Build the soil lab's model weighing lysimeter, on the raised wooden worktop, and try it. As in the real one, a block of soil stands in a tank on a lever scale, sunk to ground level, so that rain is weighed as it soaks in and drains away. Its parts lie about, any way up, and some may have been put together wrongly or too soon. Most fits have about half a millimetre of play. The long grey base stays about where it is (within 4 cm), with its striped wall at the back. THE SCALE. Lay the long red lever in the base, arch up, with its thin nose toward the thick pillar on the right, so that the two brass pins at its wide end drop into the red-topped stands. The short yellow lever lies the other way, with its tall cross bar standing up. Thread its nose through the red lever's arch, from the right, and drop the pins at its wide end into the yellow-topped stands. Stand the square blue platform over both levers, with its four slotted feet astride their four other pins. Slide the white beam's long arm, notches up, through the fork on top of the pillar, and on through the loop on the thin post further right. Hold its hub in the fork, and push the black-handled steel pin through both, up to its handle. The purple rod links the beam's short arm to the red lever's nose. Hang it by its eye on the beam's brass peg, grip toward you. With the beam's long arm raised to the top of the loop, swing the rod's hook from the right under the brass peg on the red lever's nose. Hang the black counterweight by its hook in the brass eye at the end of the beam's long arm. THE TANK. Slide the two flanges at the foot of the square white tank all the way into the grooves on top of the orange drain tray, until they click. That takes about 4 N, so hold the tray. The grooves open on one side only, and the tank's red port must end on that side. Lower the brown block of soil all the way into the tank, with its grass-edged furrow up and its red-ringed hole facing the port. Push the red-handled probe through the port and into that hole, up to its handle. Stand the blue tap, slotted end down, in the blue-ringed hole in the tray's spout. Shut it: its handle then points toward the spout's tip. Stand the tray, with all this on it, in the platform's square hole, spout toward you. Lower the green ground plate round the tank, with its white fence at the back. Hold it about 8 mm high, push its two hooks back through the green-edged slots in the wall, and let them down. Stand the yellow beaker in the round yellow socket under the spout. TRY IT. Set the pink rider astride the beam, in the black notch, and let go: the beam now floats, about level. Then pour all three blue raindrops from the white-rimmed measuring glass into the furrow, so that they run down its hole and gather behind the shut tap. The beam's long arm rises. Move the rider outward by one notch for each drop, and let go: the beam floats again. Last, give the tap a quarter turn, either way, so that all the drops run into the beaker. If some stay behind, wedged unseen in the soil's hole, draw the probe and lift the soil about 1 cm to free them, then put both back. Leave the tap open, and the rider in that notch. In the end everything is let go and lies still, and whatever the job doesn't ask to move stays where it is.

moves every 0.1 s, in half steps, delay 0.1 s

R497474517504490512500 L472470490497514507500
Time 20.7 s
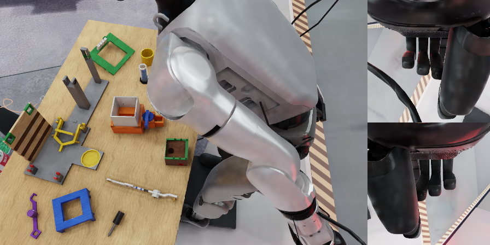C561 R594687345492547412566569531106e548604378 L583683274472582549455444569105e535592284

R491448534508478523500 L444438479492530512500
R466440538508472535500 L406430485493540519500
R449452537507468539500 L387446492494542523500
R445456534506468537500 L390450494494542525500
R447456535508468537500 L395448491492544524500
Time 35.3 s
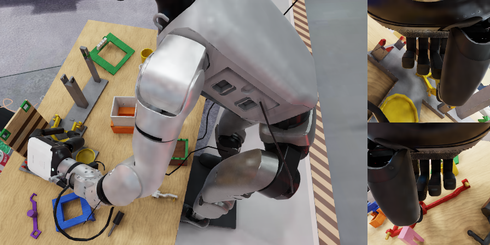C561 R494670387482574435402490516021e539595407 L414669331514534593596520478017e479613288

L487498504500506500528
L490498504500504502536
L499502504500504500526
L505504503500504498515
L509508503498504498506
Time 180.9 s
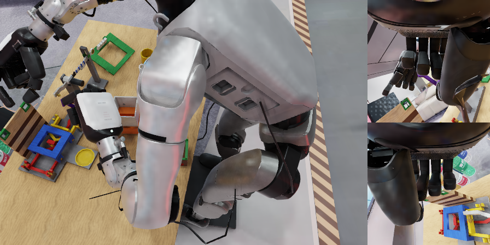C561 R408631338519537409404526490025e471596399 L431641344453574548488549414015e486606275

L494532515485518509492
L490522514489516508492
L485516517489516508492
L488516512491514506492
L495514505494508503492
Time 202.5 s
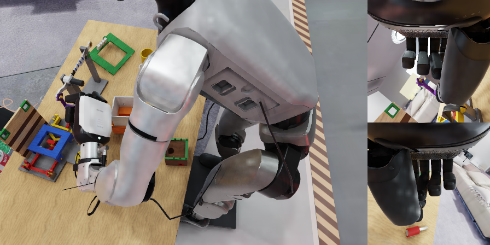C561 R494659424501595530400500504022e530577417 L428649348451574546464531412028e477609283

R421472499462532516490
R414470494461528519490
R413470490459524521490
R417468487459522519490
R418470483459518521490
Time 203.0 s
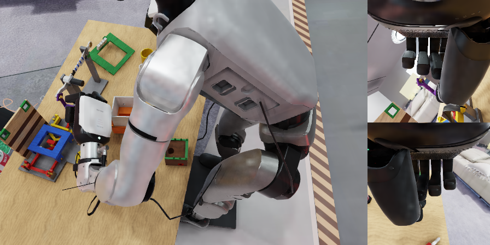C561 R484656422500600501403500526022e528570418 L428649348451574546464531412028e477609283

R422472483459516521490
R423474478459514521490
R421472477459514521490
R418472469457512521490
R416472467457510523490
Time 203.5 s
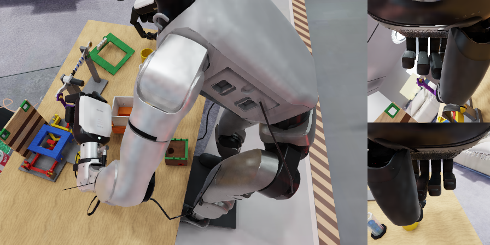C561 R473655416491595470407502536022e529571418 L428649348451574546464531412028e477609283

R411474464457506523490
R413476462457504523490
R437480476470504517490e483530507
R437480474473504519490e479530506
R431480473473502519490
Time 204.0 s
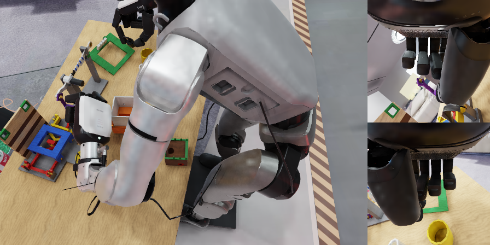C561 R460654409480582447408503538022e523577420 L428649348451574546464531412028e477609283

R428482471473500519490
R436480478477500518490
R445480485482502515490
R452482490488500512490
R458480491489500510490
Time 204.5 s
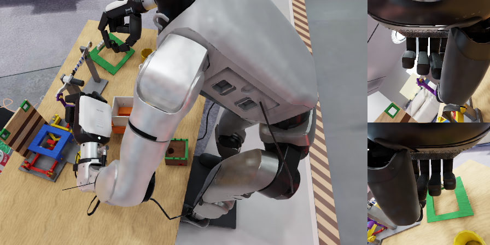C561 R449654402476571434407501536022e518583420 L428649348451574546464531412028e477609283

R458478493492500512490
R461476494492502512490
R459474497494502513490
R461472498494500513490
R459474499494500513490
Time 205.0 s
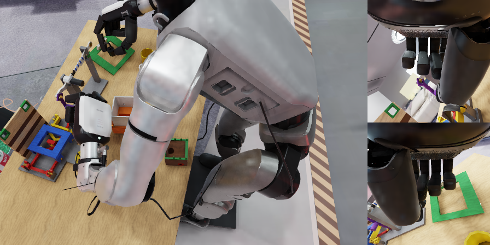C561 R446655400475567430406502535022e517587420 L428649348451574546464531412028e477609283

R459476499496500515490
R464476500498500512490
R470474501500500512490
R470470503500500512490
R466468504500500514490
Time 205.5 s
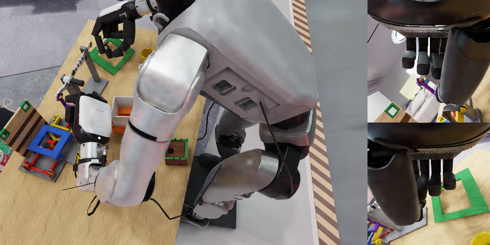C561 R445656399475565428406503535022e517590419 L428649348451574546464531412028e477609283

R466468506500502514490
R468468505500502512490
R474472504502502510490
R480478501499500508490
R488488502
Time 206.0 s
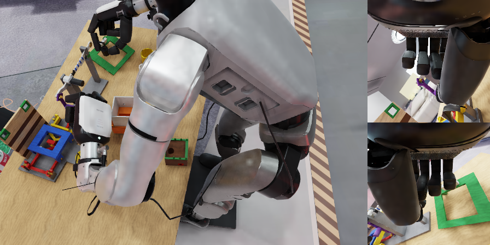C561 R442653399473564428406498534022e516590419 L428649348451574546464531412028e477609283

R494494503
hold
hold
hold
hold
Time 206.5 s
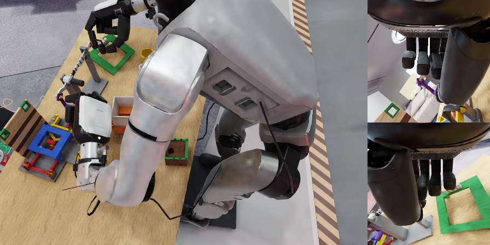C561 R441652400472563428406497535022e516590419 L428649348451574546464531412028e477609283

R499502494
R496502488
R496502487
R497504484498502500490
R497504484
R495502485
R495502485
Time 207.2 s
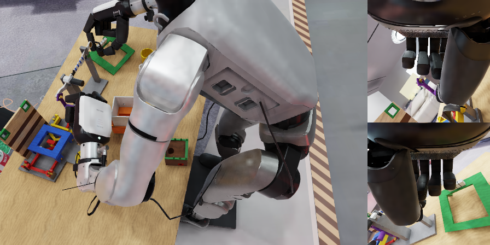C561 R440652397471562428407498536022e516591419 L428649348451574546464531412028e477609283

R495504483
R497504484500500500490
R500504490
R501502494
R501502496
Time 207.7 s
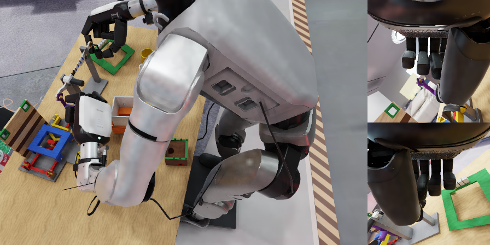C561 R439652395470562427407498536022e516592419 L428649348451574546464531412028e477609283

R501502496
R501502496
hold
hold
hold
hold
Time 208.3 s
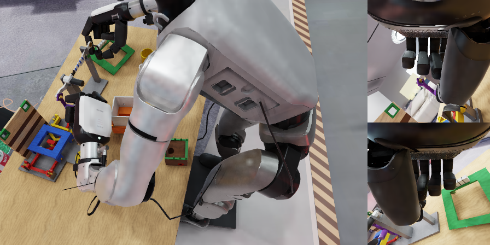C561 R439652394471562428407498536022e516592419 L428649348451574546464531412028e477609283

R498498498
R498498498
hold
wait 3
R496500501
R494500501
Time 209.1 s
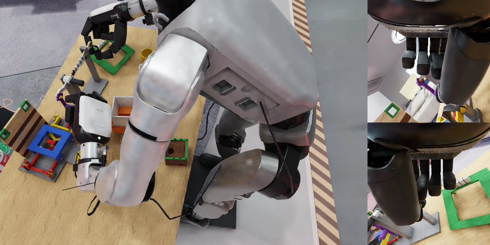C561 R439652394470562428407497536022e516592419 L428649348451574546464531412028e477609283

R492500503
R495504505
R493504507
R491504508
R489502510
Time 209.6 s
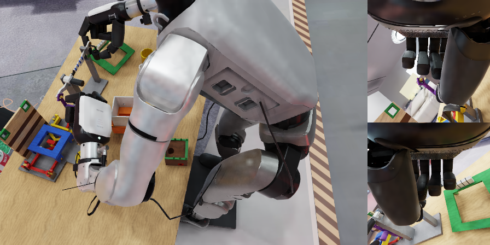C561 R437652394472562427406498534022e515593419 L428649348451574546464531412028e477609283

R488500512
R490500512
R494500511
R495498509
R495498509
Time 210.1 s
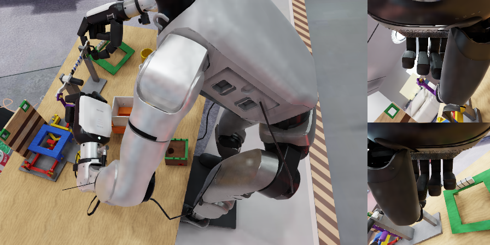C561 R436652394472562427406498534022e514594419 L428649348451574546464531412028e477609283

R495498509
R495498509
R495498507
R495496505
R496496503
hold
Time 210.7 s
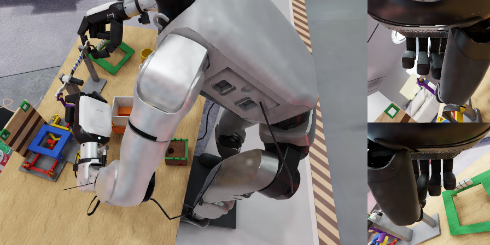C561 R436652395471563428407498536022e514594419 L428649348451574546464531412028e477609283

hold
hold
R502502498
R502502498
R504502497
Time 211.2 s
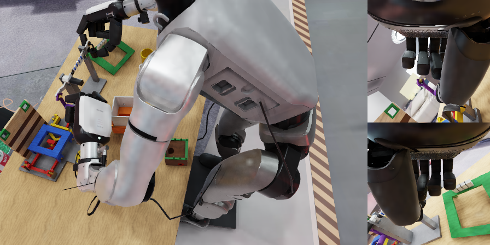C561 R435652396470562428407497536022e514594419 L428649348451574546464531412028e477609283

R503502495
R503502495
R504502497
R502502498
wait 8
R496500501
R492500503500498502490
R495508505498498502490
R498516502496498503490
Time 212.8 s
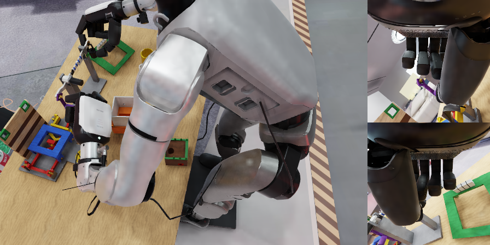C561 R434652396470561427407497536022e514595418 L428649348451574546464531412028e477609283

R502518502
R504520501498500500490
R504518501498500500490
R502518502
R502518500496498501490
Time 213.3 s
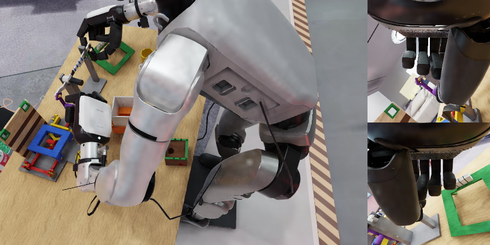C561 R434655395469558425407497536022e514600416 L428649348451574546464531412028e477609283

R502520500
R504520499496498501490
R504514501
R504508499
hold
